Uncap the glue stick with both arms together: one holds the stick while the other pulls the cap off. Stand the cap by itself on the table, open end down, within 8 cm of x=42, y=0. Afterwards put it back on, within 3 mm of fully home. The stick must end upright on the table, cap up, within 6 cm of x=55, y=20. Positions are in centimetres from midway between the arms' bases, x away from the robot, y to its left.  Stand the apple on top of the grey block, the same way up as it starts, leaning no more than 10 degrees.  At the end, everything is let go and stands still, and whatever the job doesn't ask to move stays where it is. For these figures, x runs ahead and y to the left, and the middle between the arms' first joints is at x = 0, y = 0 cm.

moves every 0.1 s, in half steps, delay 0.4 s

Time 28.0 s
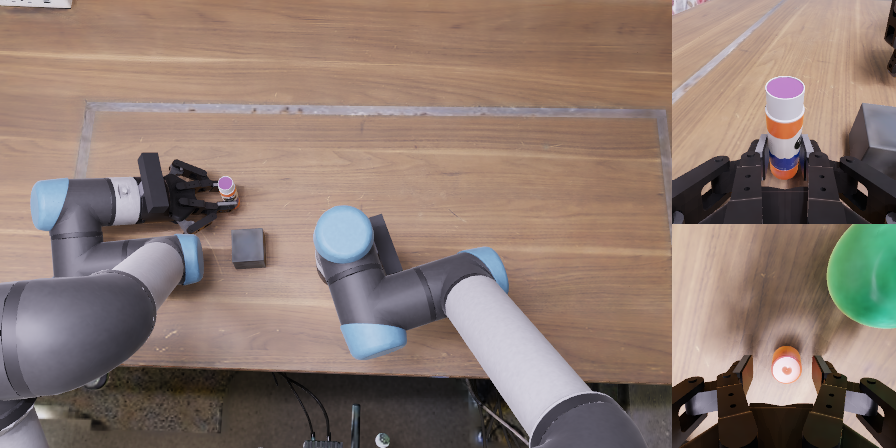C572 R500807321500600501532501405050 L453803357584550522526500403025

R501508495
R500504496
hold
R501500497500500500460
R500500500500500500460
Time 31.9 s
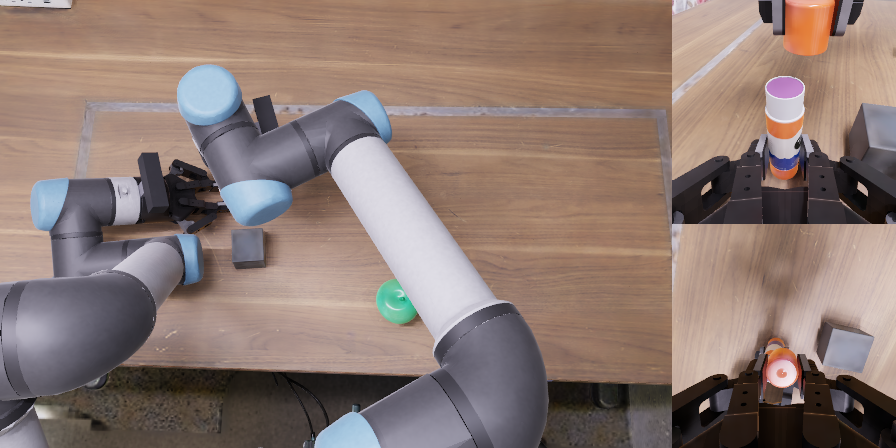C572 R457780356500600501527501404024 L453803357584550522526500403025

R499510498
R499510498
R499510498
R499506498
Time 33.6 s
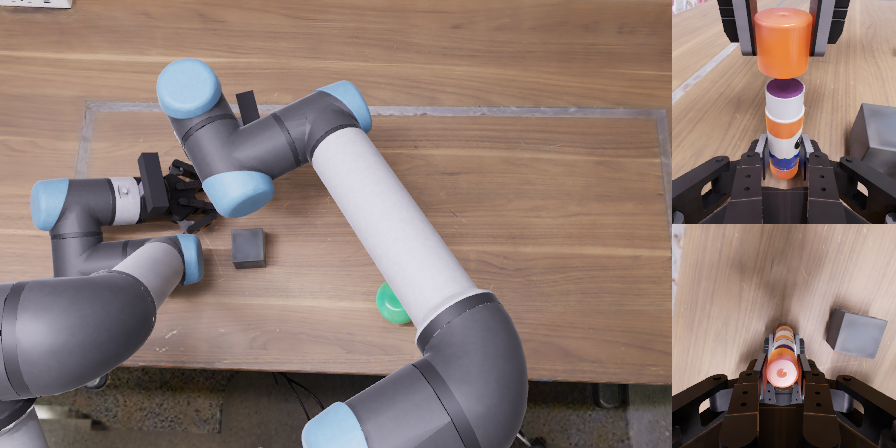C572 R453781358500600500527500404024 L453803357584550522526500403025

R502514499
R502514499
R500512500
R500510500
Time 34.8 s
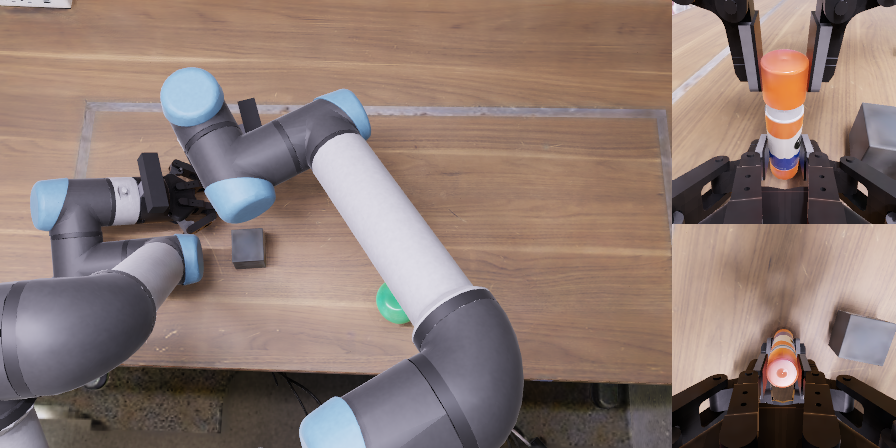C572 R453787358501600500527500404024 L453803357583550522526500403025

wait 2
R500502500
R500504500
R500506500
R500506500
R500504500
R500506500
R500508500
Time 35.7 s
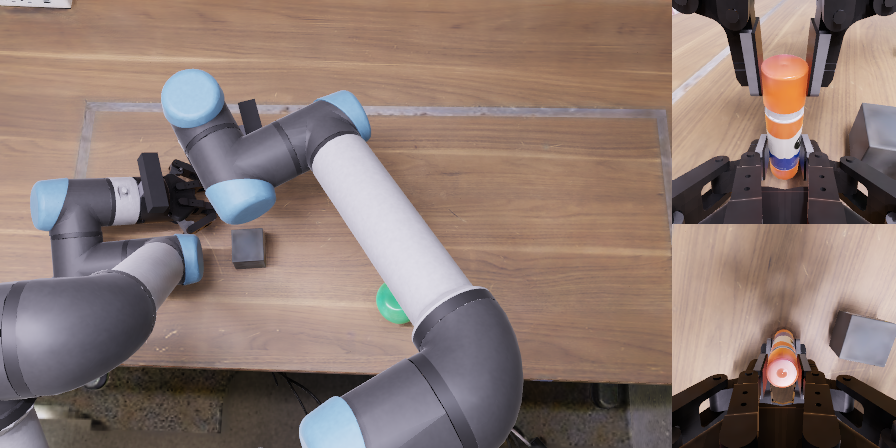C572 R453787358500600500527500404024 L453803357584550522526500403025

R500508500
R502510499
R502510499
R502508499
R502506499
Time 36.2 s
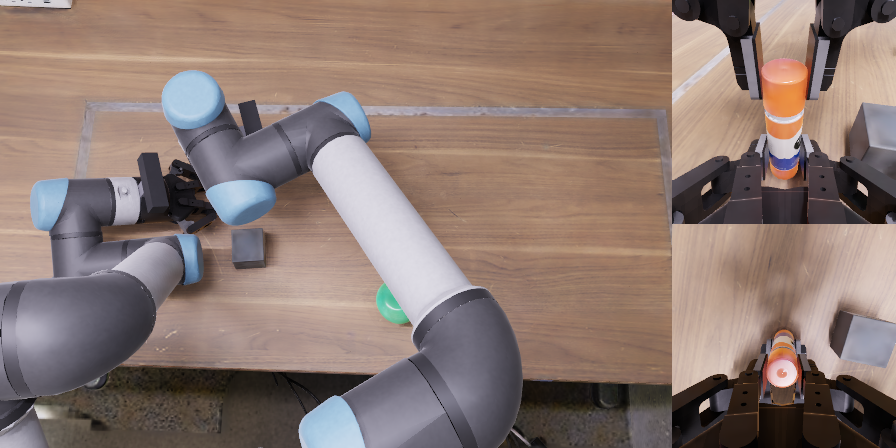C572 R453788358500600500527500404024 L453803357583550522526500403025

hold
hold
R500502500498502501514 L500502500499498498514
R500502500498502501508 L500502500499498498507
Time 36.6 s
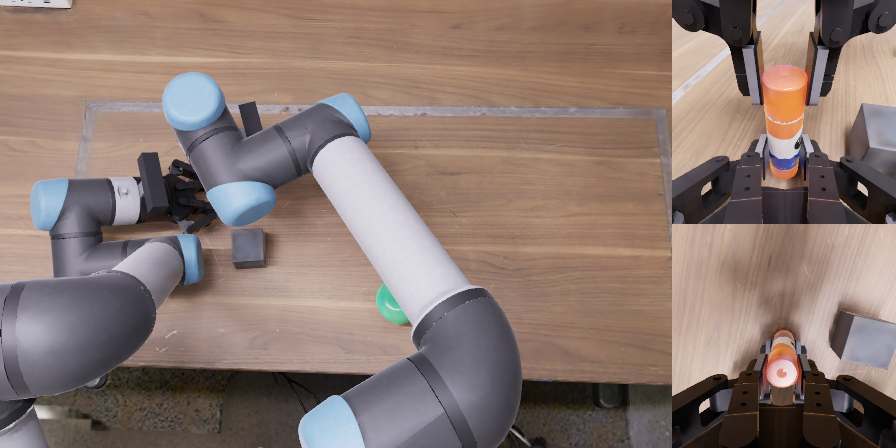C572 R453789357500600500527500404024 L453803357584550522526500403025

R500502500498500501508 L500500500500500500507
hold
hold
hold
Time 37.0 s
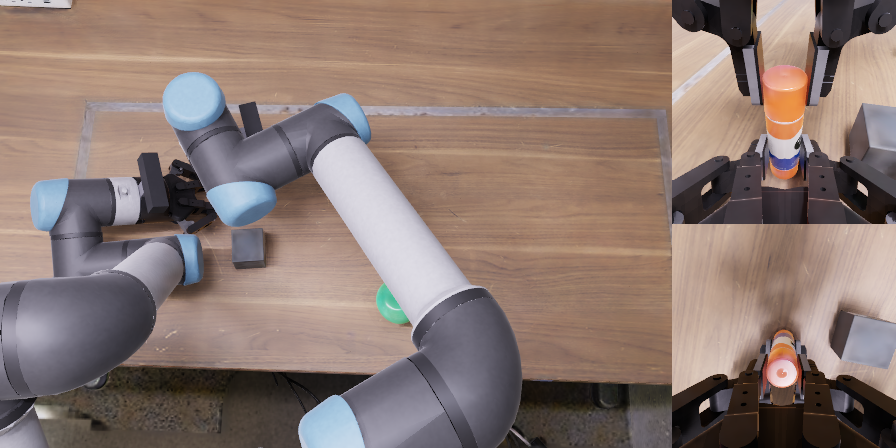C572 R453789357500600500526500403027 L453803357584550523526500404029

hold
hold
hold
hold
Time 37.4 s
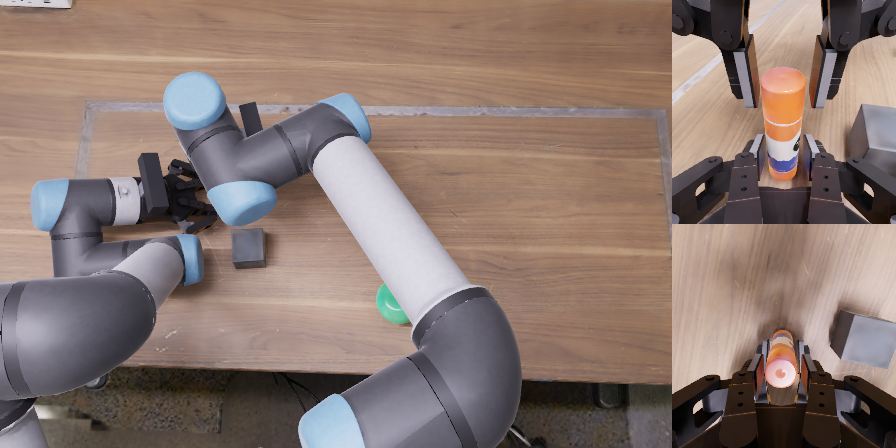C572 R453789357500600500527500404032 L453803357584550523526500403032

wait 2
R500488500502500499540 L489498497500500500518
R500478500502500499540 L481492495500500500518
R500470500500500500540 L475488494500500500516
R498476501500500500539 L485490495
R498476501501500502527 L484488496
R498476501503500501514 L480482494
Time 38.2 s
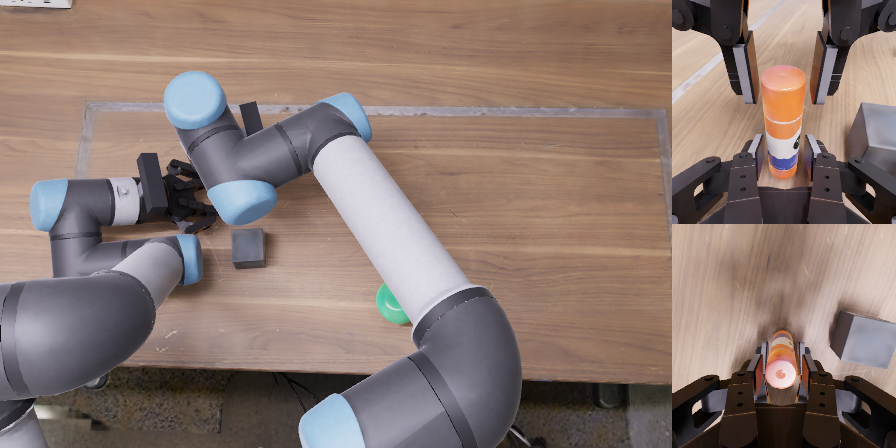C572 R453789357500600500526500404040 L452803357584550522526500403041

R499472498 L473478493
R499472498 L473478493
R499474498 L475480494
R497480499 L486482497
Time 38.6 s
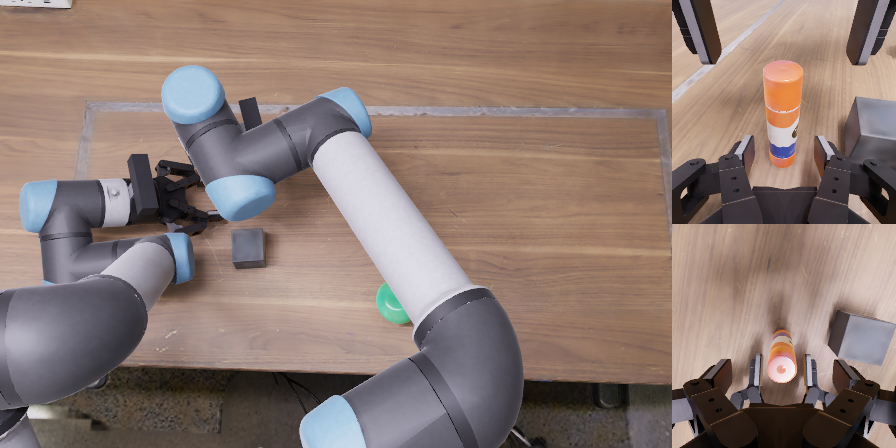C572 R453786358500600499526499404085 L448801356583550522526500403050

R497484499 L493486500
R497486499 L498488501
R497486499 L497488499
R497490499 L498488501
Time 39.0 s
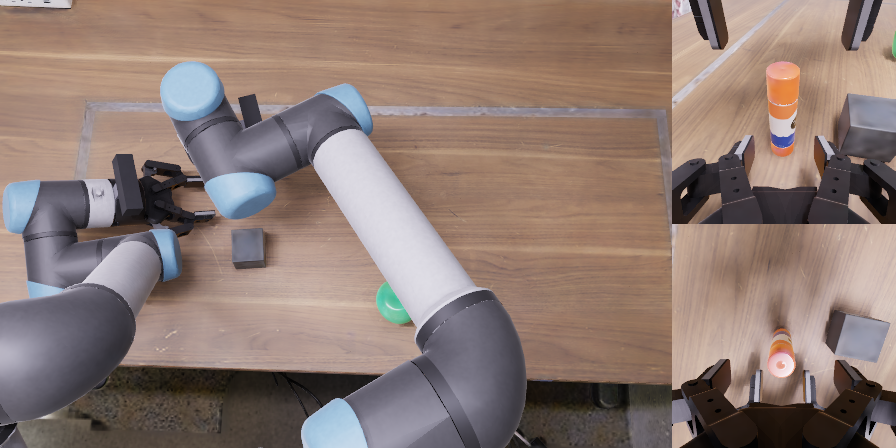C572 R454784357500600499526499403085 L444799355583550522526500403050

R497494499 L497490499
L497490499
L497488499
L499488498
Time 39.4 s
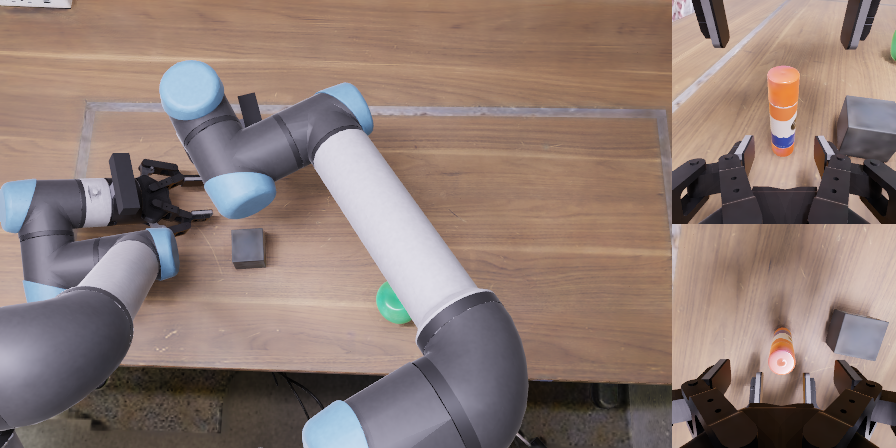C572 R453782358500600500526500404085 L443798355583550522526500403050

L497490499
L497490499
L497490499
L498488501
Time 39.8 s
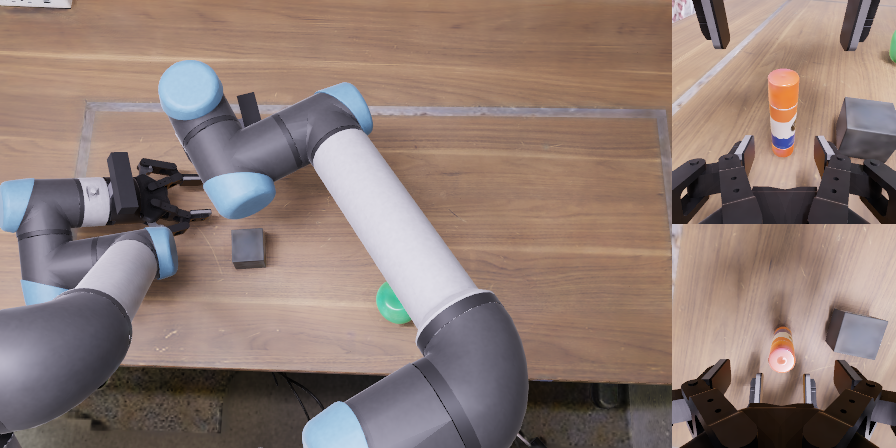C572 R453782357500600500526500404085 L443796355583550522526500403050

L500490500
L500492500
L500494500
L500496500
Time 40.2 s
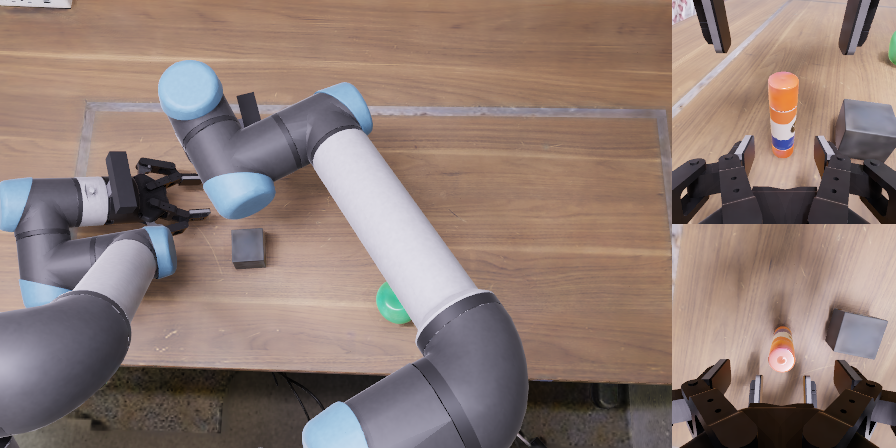C572 R453782357500600500526500404085 L443796355583550522526500403050

L500496500
hold
hold
hold
hold
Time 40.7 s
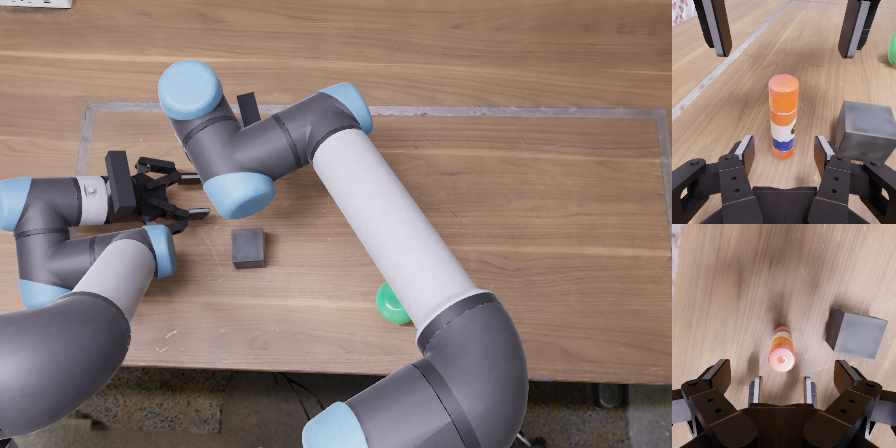C572 R453782357500600500526500404085 L443795355584550522526500403050

R509500499
R529500494
R558498488
R591500480500498500500
R615500470
R634504454500496500500
R644508441
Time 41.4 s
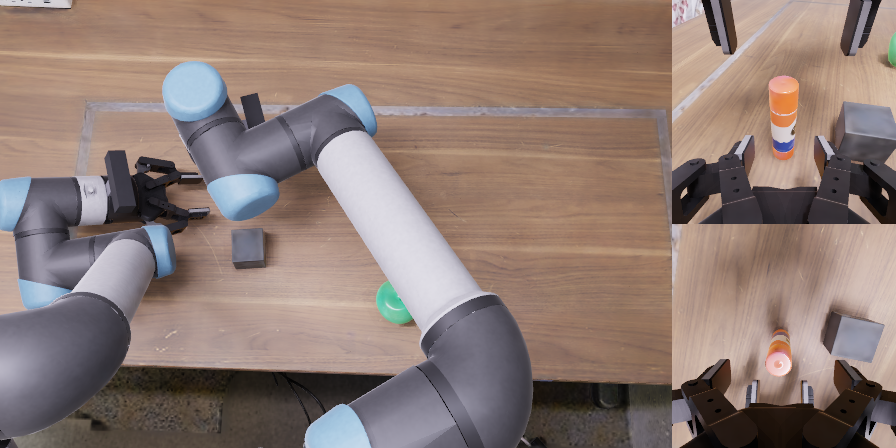C572 R456781357500600500527500404085 L443795355584550522526500403050

R651516425
R648520413500498500500
R641526401
R630528393500496500500
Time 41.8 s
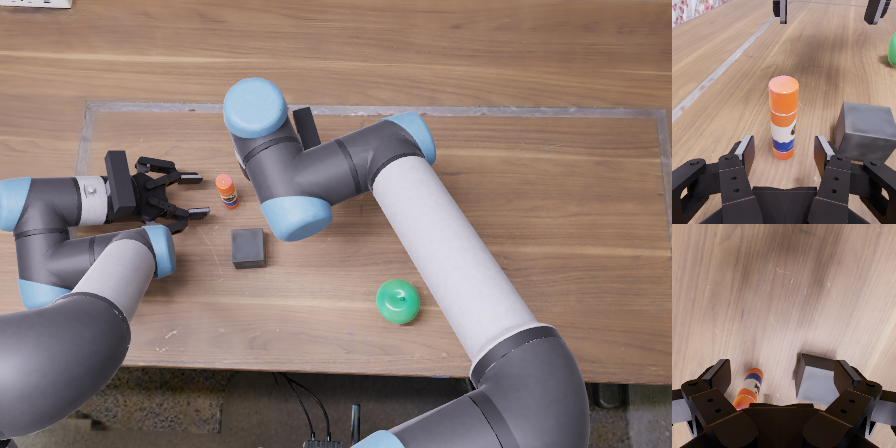C572 R480781348500600500529500404085 L443795355584550522526500403050

R615532393
R596532400498496501500
R575532412
R556526431
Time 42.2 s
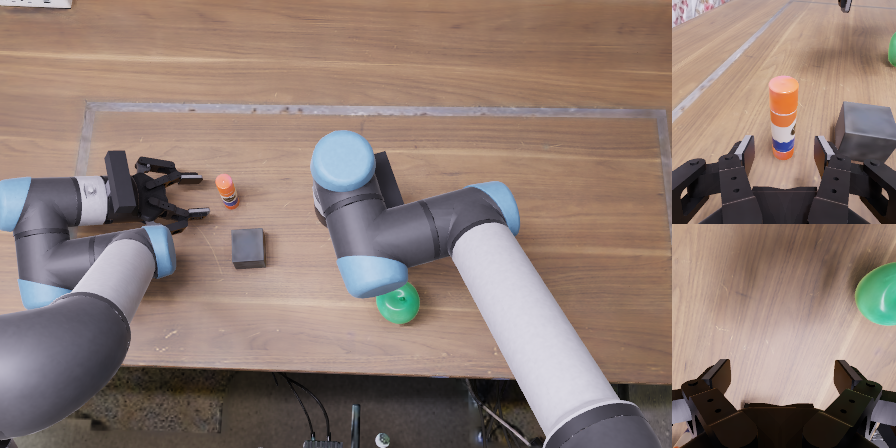C572 R502785333500600500530500405085 L443795355584550522526500403050

R536518455
R516510481
R506506494
R503506498
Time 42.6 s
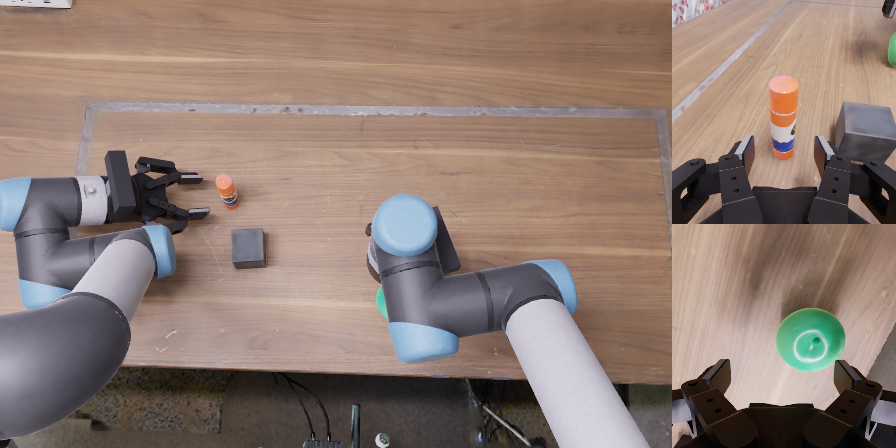C572 R519790316500600500532500405085 L443795355584550522526500403050

R503506498
R503506498
R502504499
hold
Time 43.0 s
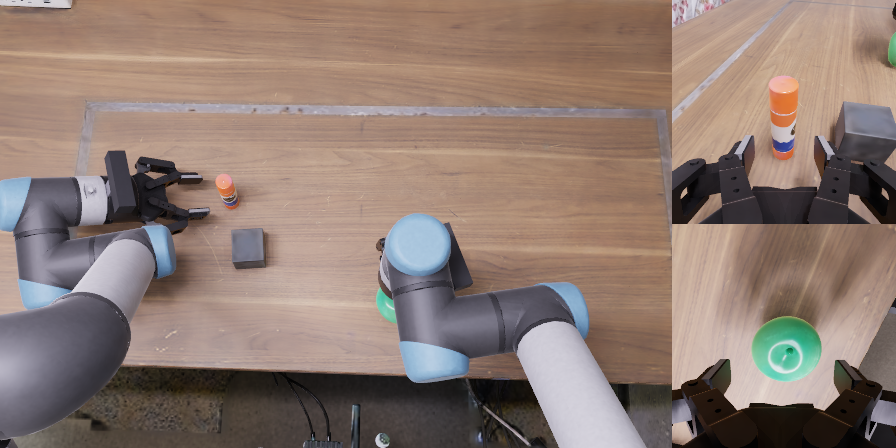C572 R522791312500600500532500405085 L443795355584550522526500403050

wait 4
R502512499
R503524498
R505532497
R503528498
R502526499
R502524499
R502524499
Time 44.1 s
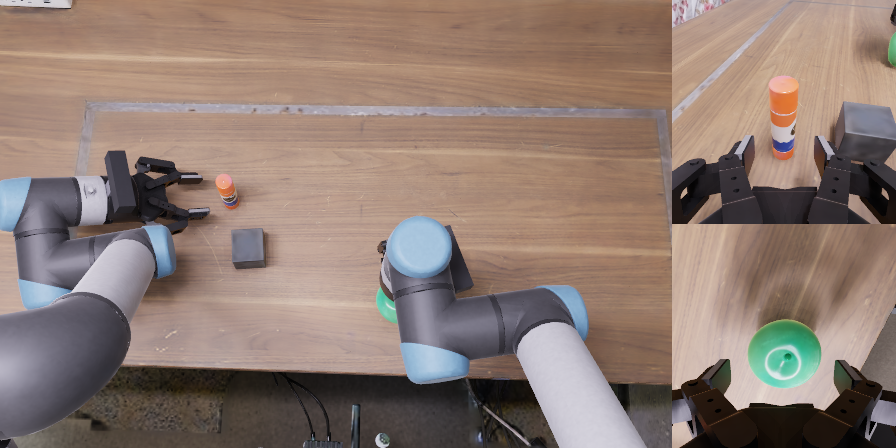C572 R523795311500600500532500405085 L443795355584550522526500403050

R500522500
R500520500
R500516500
R500512500
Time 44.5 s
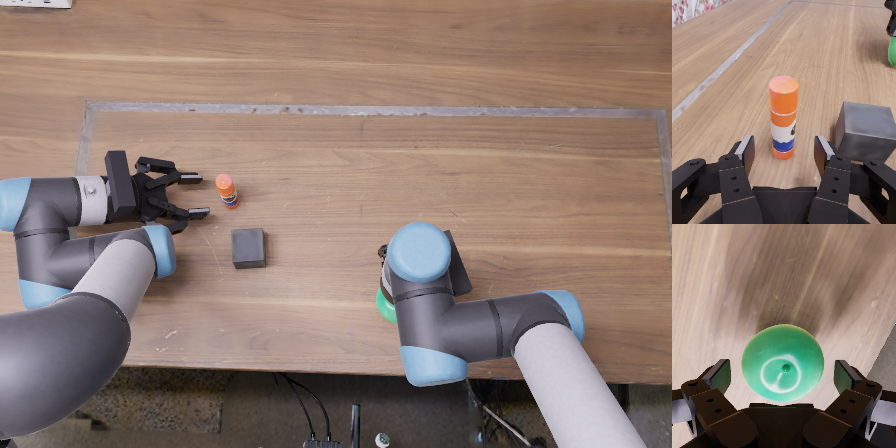C572 R523799311500600500532500405085 L443795355584550522526500403050

R500508500
R499504498
hold
hold
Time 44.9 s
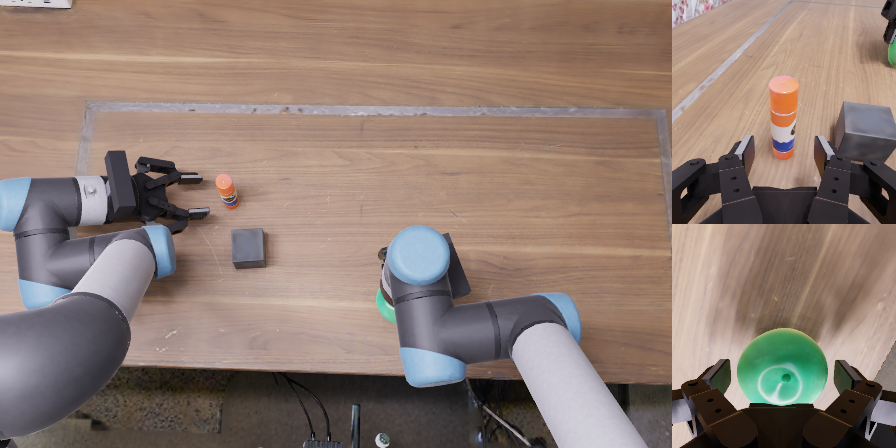C572 R523802311500600500532500405085 L443795355584550522526500403050

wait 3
R500498500
R500498500500500500460
R500498500500500500460
R498498501502500499460
R498498501502500499460
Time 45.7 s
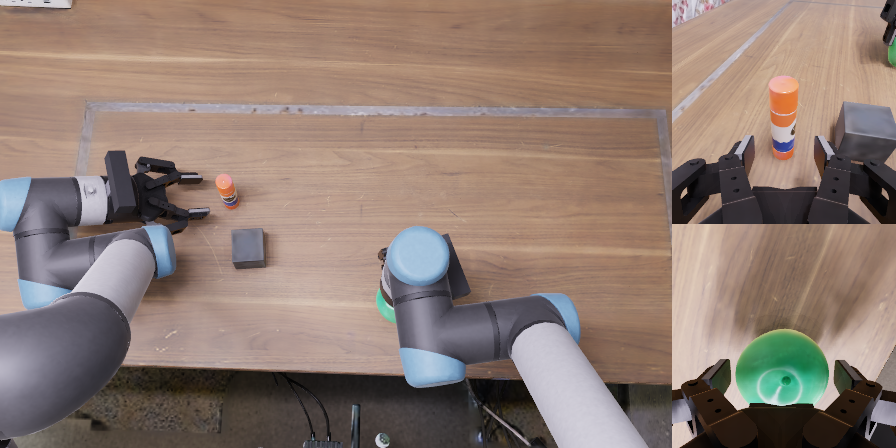C572 R523803311500600500532500405085 L443795355584550522526500403050

R500498500500500500460
R500498500500500500460
hold
hold
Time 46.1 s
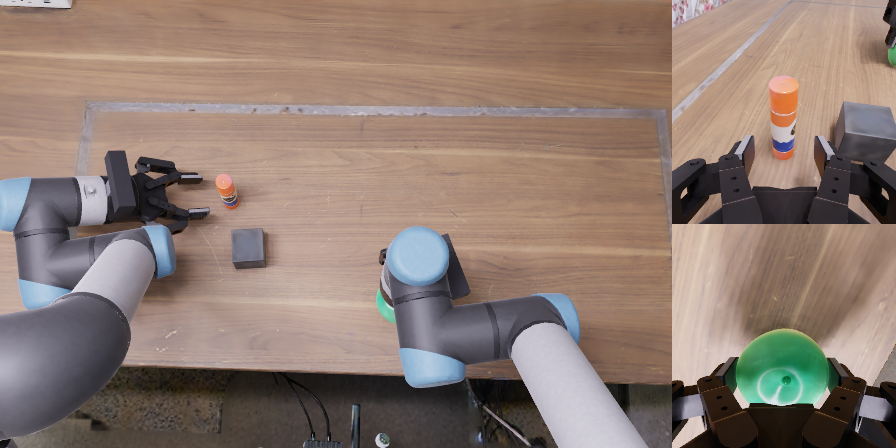C572 R523803311500600500532500405070 L443795355584550522526500403050

hold
hold
R500488500
R500476500
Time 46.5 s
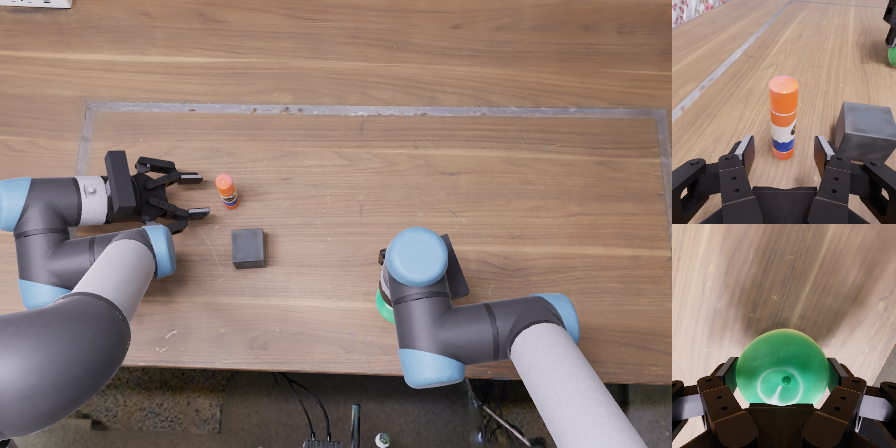C572 R523802311500600500532500405070 L443795355584550522526500403050

R501476502
R501476502
R499474503
R499478503
R500490504
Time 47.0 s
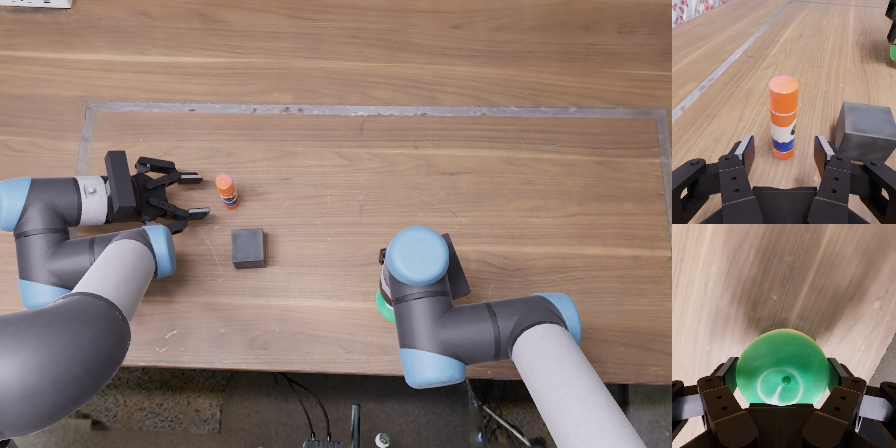C572 R523800311500600500532500405070 L443795355584550522526500403050

hold
hold
R488496512500496500490
R457486533500486500490
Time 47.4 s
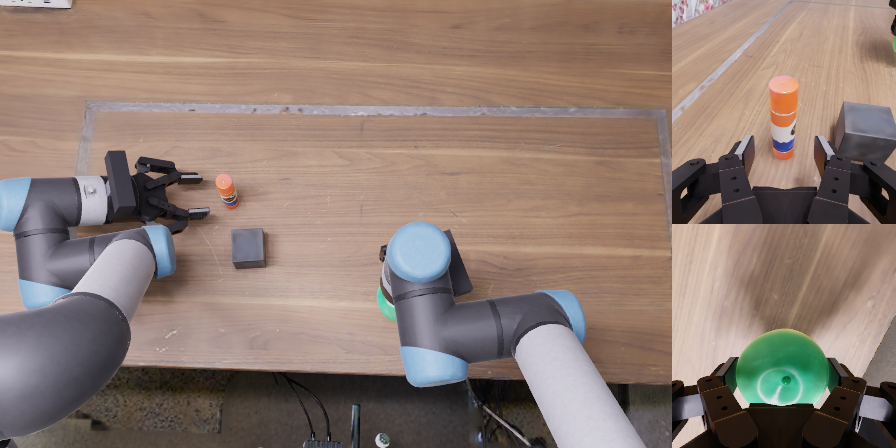C572 R523797311500600500532500405070 L443795355584550522526500403050

R409474562500474500490
R359466580500464500490
R321466583500456500490
R295468570499452498490
R287474550499452498490
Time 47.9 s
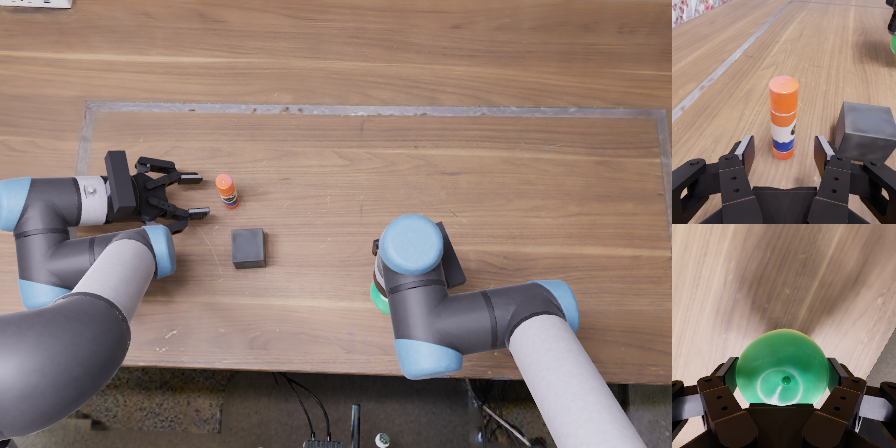C572 R516794316500600500539500408070 L443795355584550522526500403050

R298480526499458498490
R334490507498466501490
R391496498497478499490
R450502495497490499490
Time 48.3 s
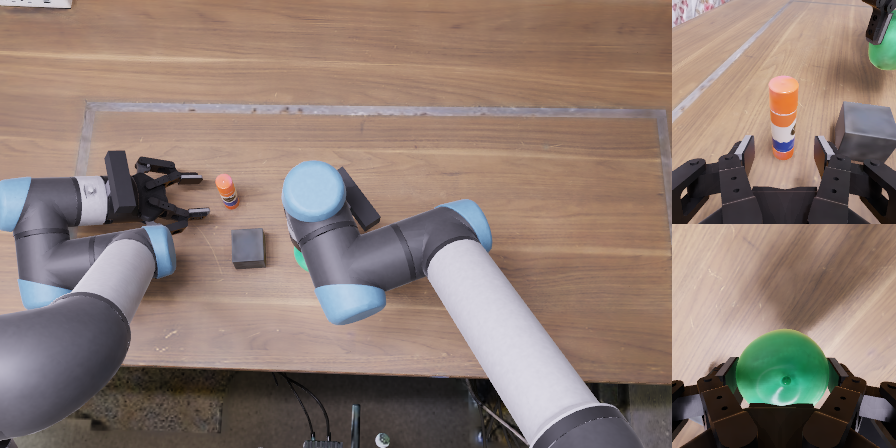C572 R480787330500600501564500423070 L443795355584550522526500403050

R486506497
R499508498
R499506498
R499506498
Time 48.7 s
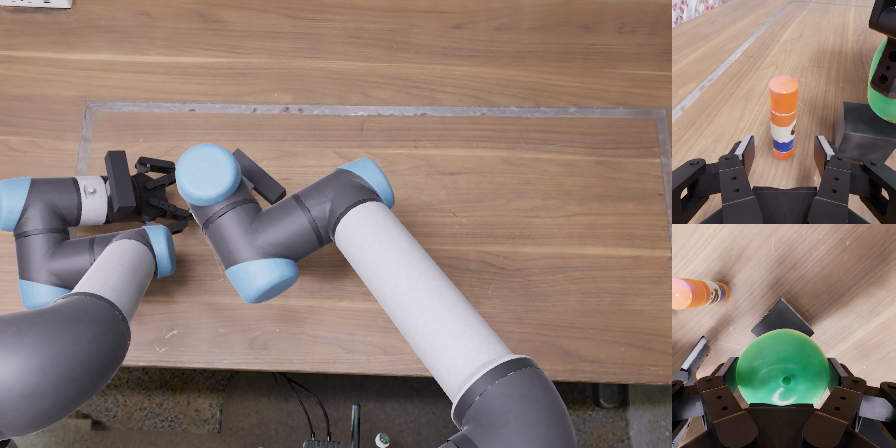C572 R458784331500600500575500434070 L443795355584550522526500403050

R499506498
R497504499
R500502500
R500502500
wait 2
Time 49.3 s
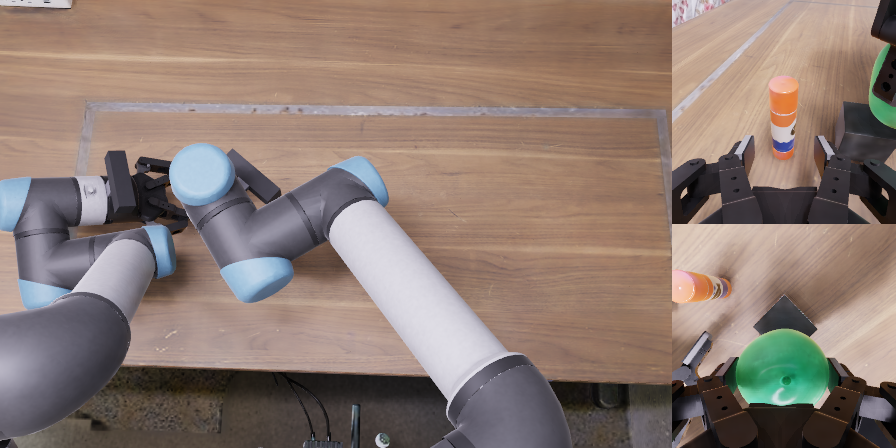C572 R458785331500600500575500434070 L443795355584550522526500403050

R510502508
R518502515
R527502521
R518500515
R513512511
R509522506
R509524506
R507518503
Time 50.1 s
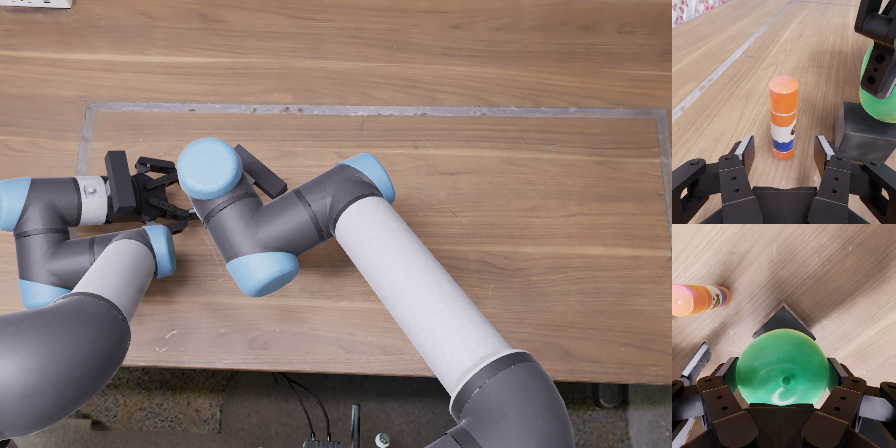C572 R460785333500600499575499434070 L443795355584550522526500403050

R504514502
R504510502
R504504502
R504502502500500500515
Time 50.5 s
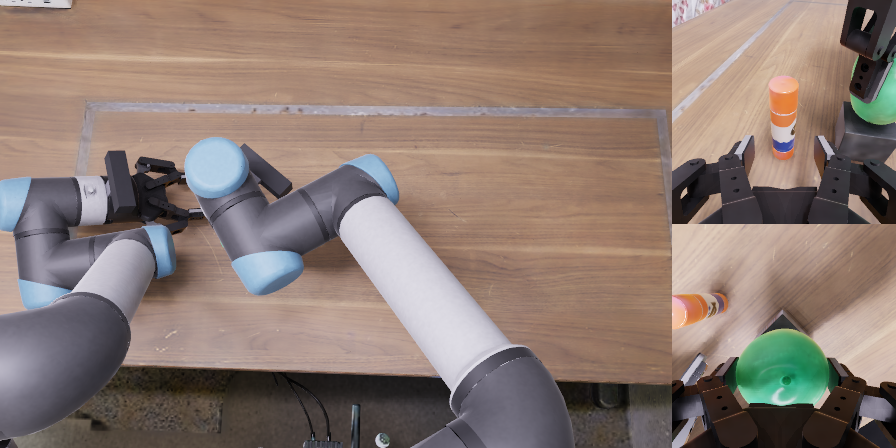C572 R461788335500600500575500434070 L443795355584550522526500403050

R503502501500500500515
R503500501500500500515
R502500499500500500511
hold
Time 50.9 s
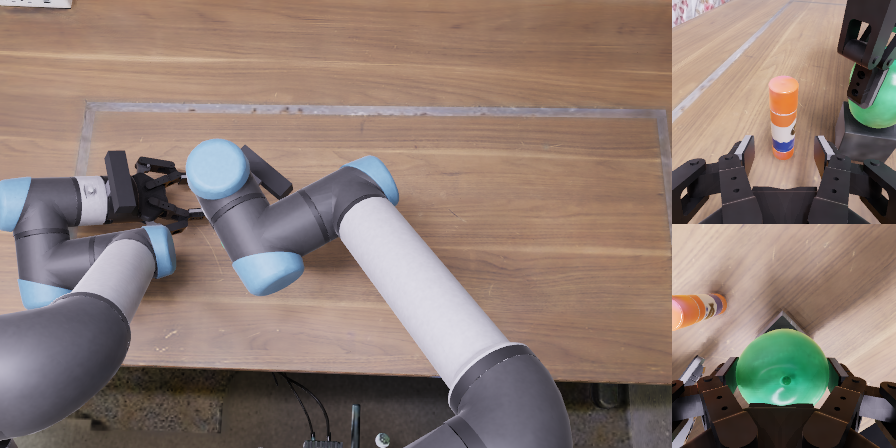C572 R461789335500600499575500434070 L443795355584550522526500403050

hold
hold
hold
hold
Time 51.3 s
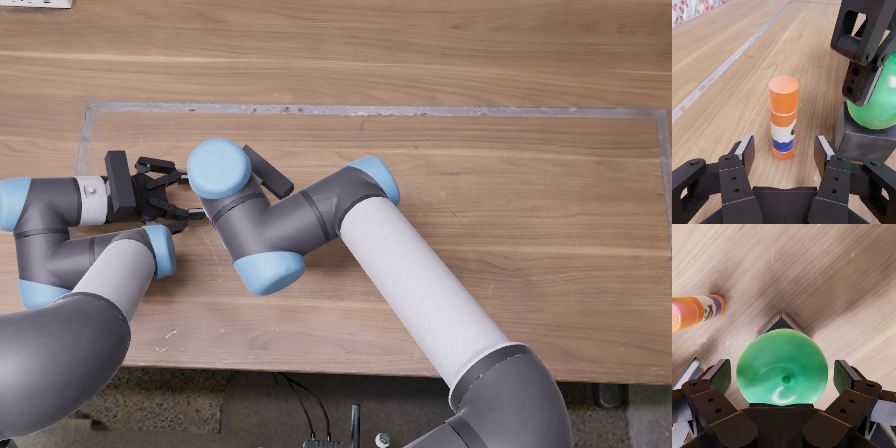C572 R462790335500600499575499434084 L443795355584550522526500403050

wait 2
R500486500
R500474500
R500468500
R499468503
R499466503
R498462504
R499462503
R499462503
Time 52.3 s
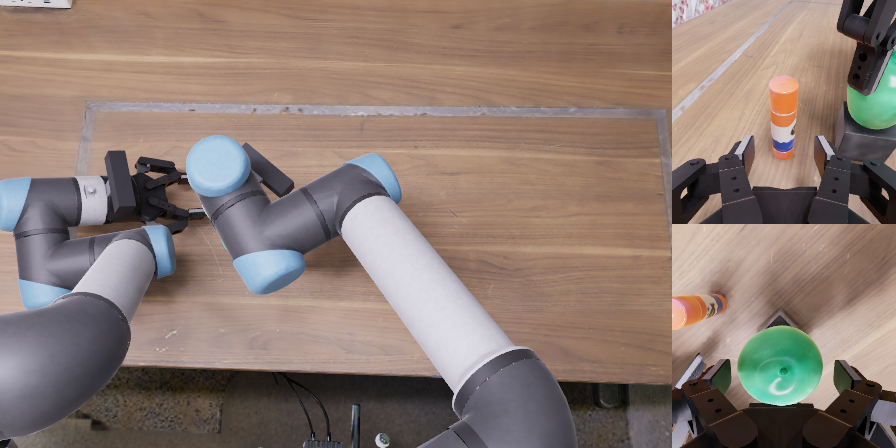C572 R462786334500600499575499434084 L443795355584550522526500403050

R499462503
R498462504
R498468504
R499480503
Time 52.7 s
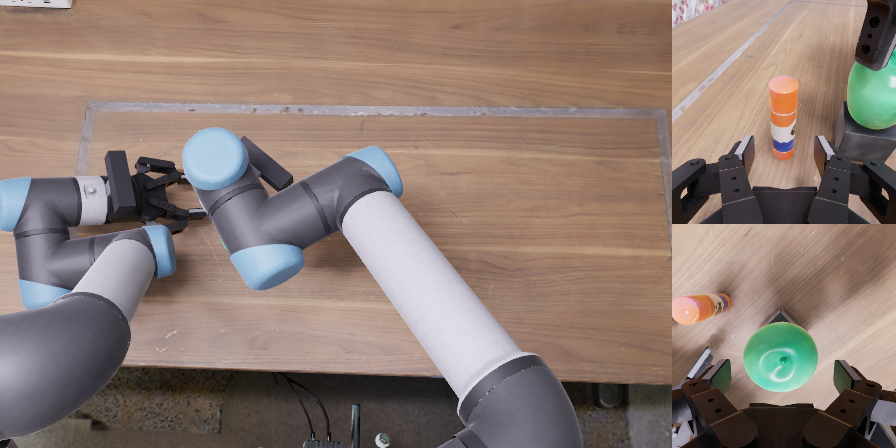C572 R462780334500600499575499434084 L443795355584550522526500403050

R499490503
R499494503
R499494503
R499494503
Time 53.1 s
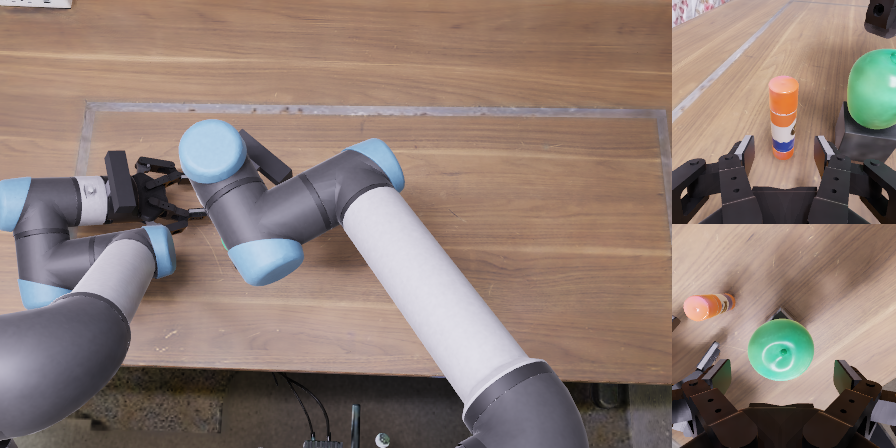C572 R462775334500600499575499434084 L443795355584550522526500403050

R498496501
hold
hold
hold
hold
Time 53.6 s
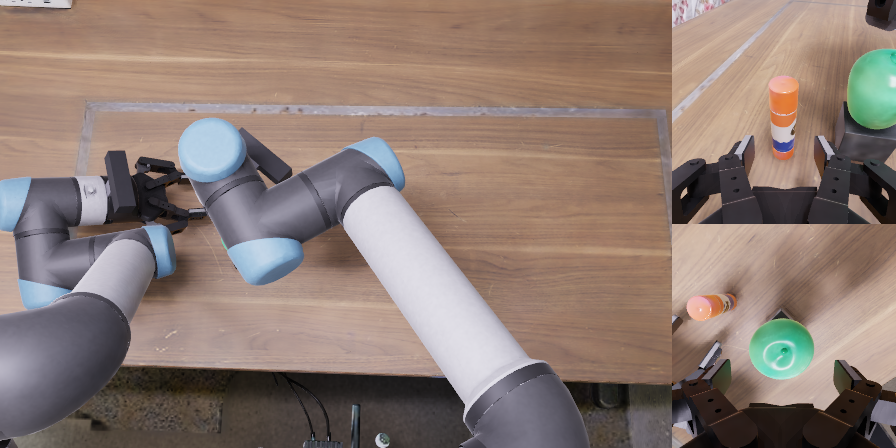C572 R462775335500600499575499434084 L443795355584550522526500403050

hold
hold
hold
hold
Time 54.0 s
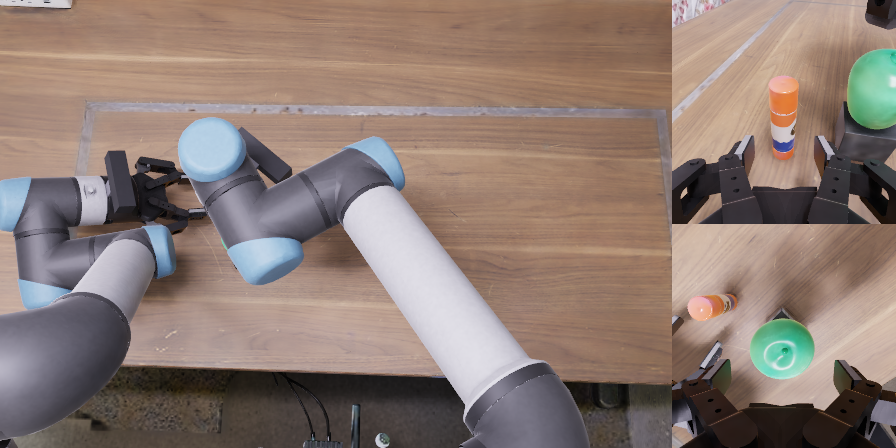C572 R462775335500600499575500434084 L443795355584550522526500403050

hold
hold
hold
hold
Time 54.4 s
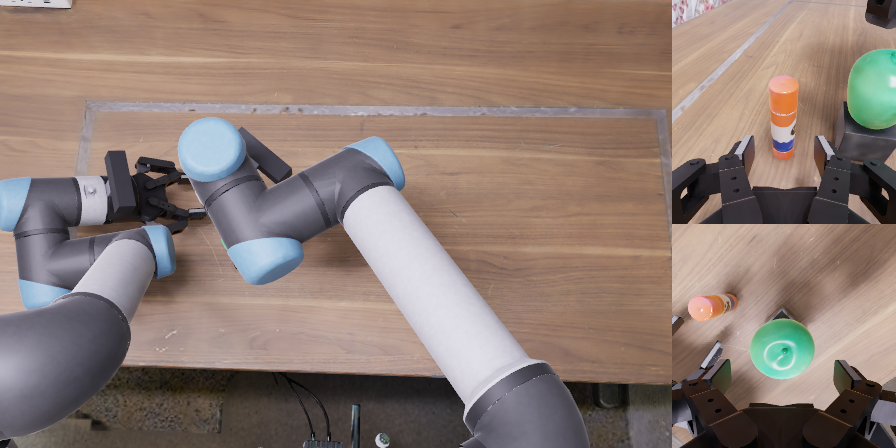C572 R462775335500600499575500434084 L443795355584550522526500403050

hold
